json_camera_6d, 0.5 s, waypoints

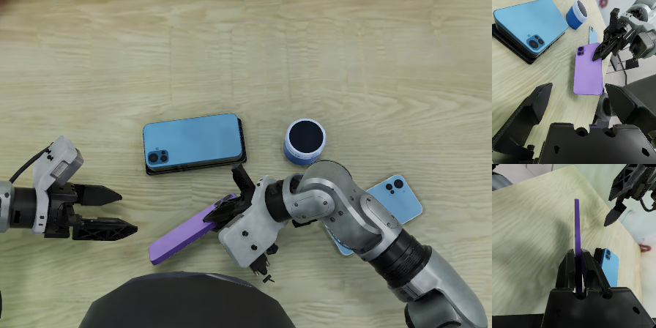R -44 77 628, -78 28 56, -49 -83 -26, 8. L -165 64 613, 85 10 51, 44 40 -81, 81. Camera 705, 0 -26 -97
{"right": {"position": [-0.044, 0.077, 0.628], "rotation": [-0.395, 0.478, -0.785, -0.491, -0.832, -0.259], "gripper": 0.008}, "left": {"position": [-0.165, 0.064, 0.613], "rotation": [0.288, -0.911, -0.296, 0.437, 0.400, -0.806], "gripper": 0.081}}

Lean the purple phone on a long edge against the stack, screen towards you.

{"right": {"position": [-0.034, 0.022, 0.632], "rotation": [-0.647, -0.062, -0.760, -0.236, -0.932, 0.277], "gripper": 0.000}, "left": {"position": [-0.167, 0.067, 0.617], "rotation": [0.293, -0.912, -0.286, 0.445, 0.395, -0.804], "gripper": 0.082}}
